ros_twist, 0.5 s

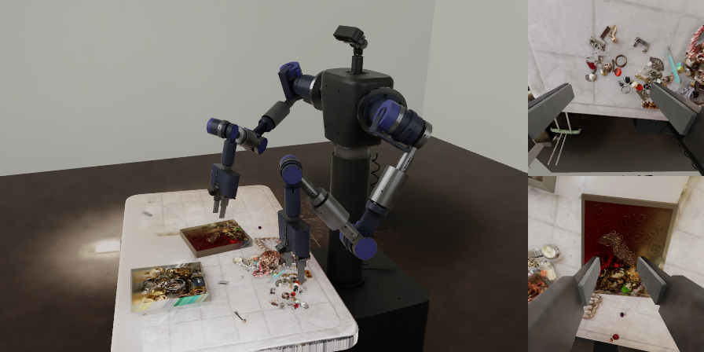R 524 51 126, 20 3 -98, 19 -98 1, 44. L 403 486 102, -4 1 -100, 1 -100 -1, 90. Camera 929 1681 880, -32 -88 -34, -94 34 0

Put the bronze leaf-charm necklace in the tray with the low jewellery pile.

right_twist: {linear: {x: -0.001, y: -0.007, z: 0.039}, angular: {x: 0.00, y: 0.00, z: 0.00}}
right_gripper: {position: 0.044}
left_twist: {linear: {x: 0.000, y: 0.000, z: 0.000}, angular: {x: 0.00, y: 0.00, z: 0.00}}
left_gripper: {position: 0.090}
